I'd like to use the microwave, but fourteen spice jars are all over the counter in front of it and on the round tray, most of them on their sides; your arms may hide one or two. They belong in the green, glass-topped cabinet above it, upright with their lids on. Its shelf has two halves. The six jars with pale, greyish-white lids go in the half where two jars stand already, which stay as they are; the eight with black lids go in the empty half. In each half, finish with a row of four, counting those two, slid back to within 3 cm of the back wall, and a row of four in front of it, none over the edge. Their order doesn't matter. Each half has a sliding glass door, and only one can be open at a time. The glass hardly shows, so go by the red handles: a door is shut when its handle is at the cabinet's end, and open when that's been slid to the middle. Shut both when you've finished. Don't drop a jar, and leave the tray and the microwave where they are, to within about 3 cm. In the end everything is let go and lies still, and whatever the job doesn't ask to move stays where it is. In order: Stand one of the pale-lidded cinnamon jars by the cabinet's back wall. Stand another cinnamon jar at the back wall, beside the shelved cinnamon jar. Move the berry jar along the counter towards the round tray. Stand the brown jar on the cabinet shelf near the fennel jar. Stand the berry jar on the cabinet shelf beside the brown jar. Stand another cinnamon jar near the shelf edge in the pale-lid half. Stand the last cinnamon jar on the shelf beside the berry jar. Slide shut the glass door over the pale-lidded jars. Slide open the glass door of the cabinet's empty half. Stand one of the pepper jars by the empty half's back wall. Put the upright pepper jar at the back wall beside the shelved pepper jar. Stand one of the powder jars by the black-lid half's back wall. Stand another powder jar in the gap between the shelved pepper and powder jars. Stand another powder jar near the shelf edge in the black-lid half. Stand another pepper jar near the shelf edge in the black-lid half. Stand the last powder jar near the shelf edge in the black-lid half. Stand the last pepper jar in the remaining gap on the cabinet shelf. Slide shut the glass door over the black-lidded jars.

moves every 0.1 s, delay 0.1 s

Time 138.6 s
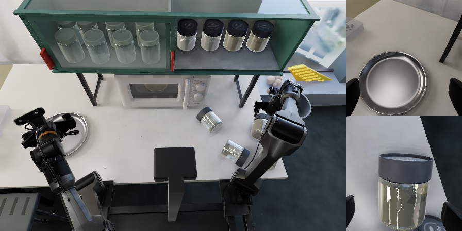C557 R614701378504600507591499459098 L396659341454555570583499555098

R502499499
hold
hold
hold
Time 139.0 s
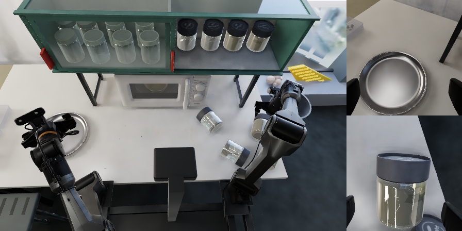C557 R615700378505600507591498459098 L396659341454555570583499555098

hold
R501511500497500501500
R502522500494499503500
R502531499492499505500
R502535499491499506500
R501534499493500504500
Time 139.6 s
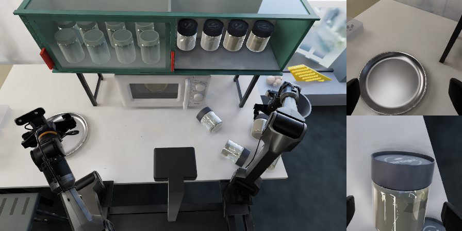C557 R616709378500600498592499460098 L396659341454555570583499555098

R500532500496500503500
R500526500
R500523500
R499518500
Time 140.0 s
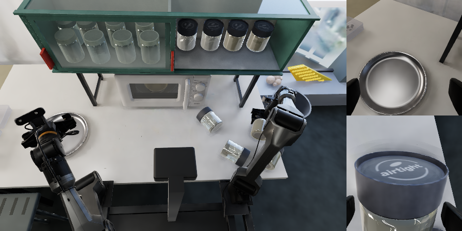C557 R616718377497600493592500460098 L396659341454555570583499555098

R499514500
R499509500
R499505500
R499503500
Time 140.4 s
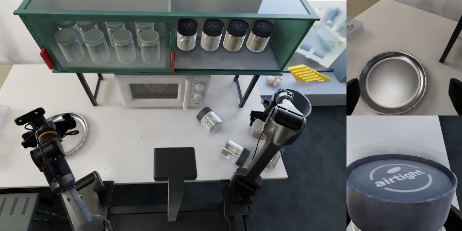C557 R616721377498600493592500460098 L396659341454555570583499555098

R499502500
R499502500
R499503500500500500460
R499502500500500500460
R499501500500500500460
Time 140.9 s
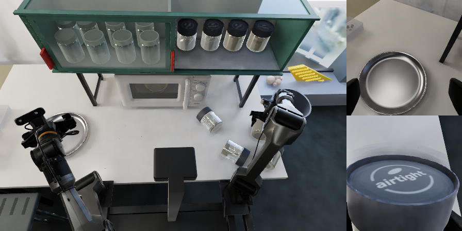C557 R616721377498600493592499460084 L396659341454555570583499555098

R499502500500500500460
R499495500500500500460
R499489500
R496476501501499498490
R494462504503499496490
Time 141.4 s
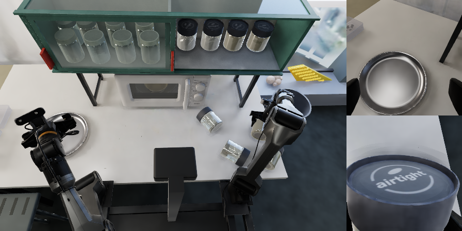C557 R616721377498600493592500460084 L396659341454555570583499555098

R485446509509497490490
R477437514515496485490
R468435516521495482490
R464437516525495482490
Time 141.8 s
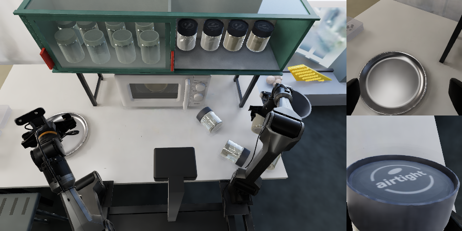C557 R609705379510599505593493464084 L396659341454555570583499555098

R464438517529494483490
R465439517532494485490
R464440516533493488490
R464440516534492491490
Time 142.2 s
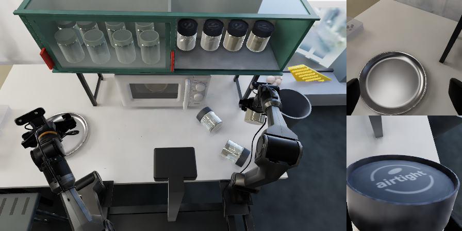C557 R596688383524590537594488469084 L396659341454555570583499555098

R463440516535490494490
R462439515536489495490
R460438515535488497490
R459437515535487499490
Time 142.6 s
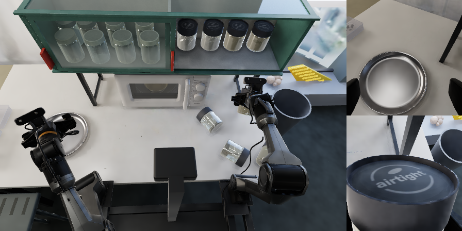C557 R584673386522570567597492476084 L396659341454555570583499555098

R457437515535484501490
R454436515534483501490
R454439514531482502490
R456442512528482502490
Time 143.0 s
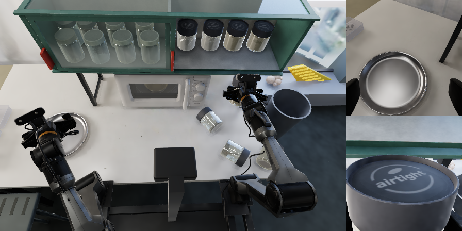C557 R571658391508545589600499491084 L396659341454555570583499555098

R471457507519488502490
R483470502512493501490
R493479499507497501490
R495482499506498501490
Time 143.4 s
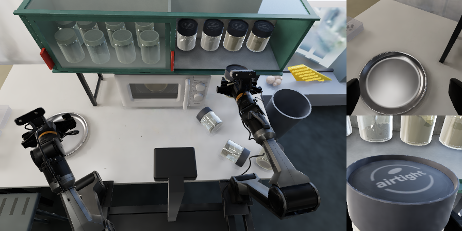C557 R564652393499534594600501501084 L396659341454555570583499555098

R496482499506498501490
R495482498506498501490
R496484499505499501490
R498488499503499501490
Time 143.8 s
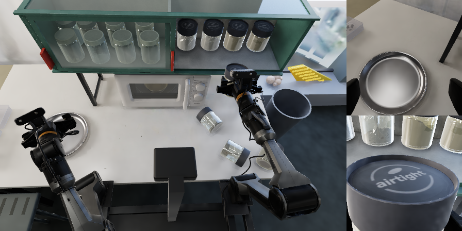C557 R564650392498531595600501501084 L396659341454555570583499555098

R499492500
R499496500
hold
hold
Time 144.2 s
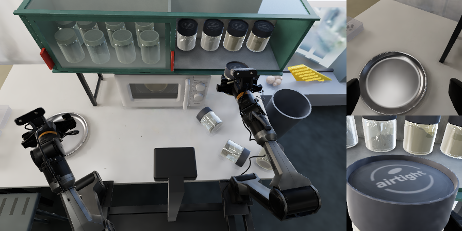C557 R563648392497530595600502503084 L396659341454555570583499555099

hold
R488490504505495500490
R476481508509490501490
R460472516514483501490
R449468522516477500490
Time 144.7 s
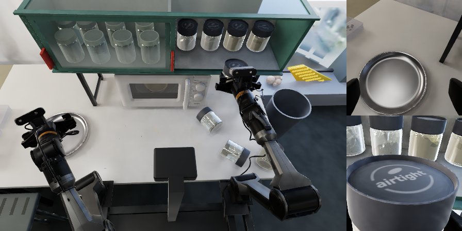C557 R558642394489520597599502511084 L396659341454555570583499555099

R441475531513473500490
R437483537509470500490
R437496540503470500490
R443507542499473500490
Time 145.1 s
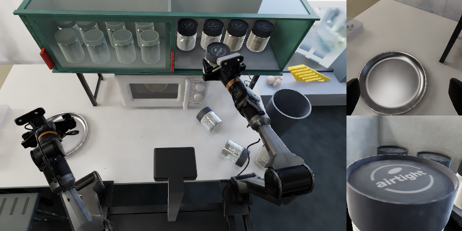C557 R537633404457506590590499543084 L396659341454555570583499555099

R456512542497482500490
R466514542496489501490
R474512539497496501490
R477510536
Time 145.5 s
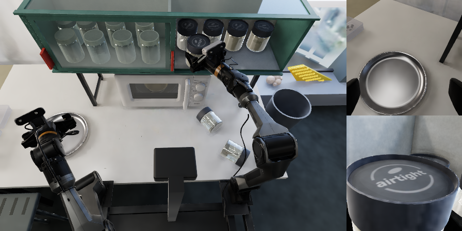C557 R523636418442507581581499559084 L396659341454555570583499555099

R482511529
R489513525498502501490
R496515518498503501490
R501515513498503501490
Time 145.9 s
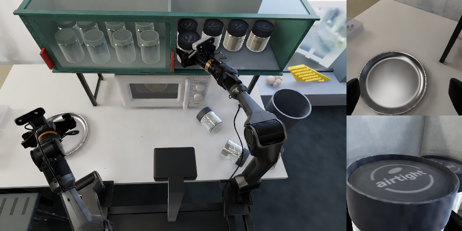C557 R516639424439507579579499561084 L396659341454555570583499555099

R503511508498503500506
R503508505498503500500
R503507504498503500514
R504507504498503500500
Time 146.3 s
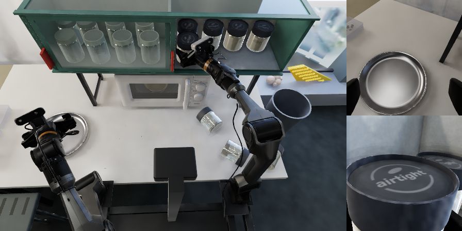C557 R516640425440507580580499560089 L396659341454555570583499555099

R504507505497503501509
R504509504497503500500
R503508504497502500500
R503508503
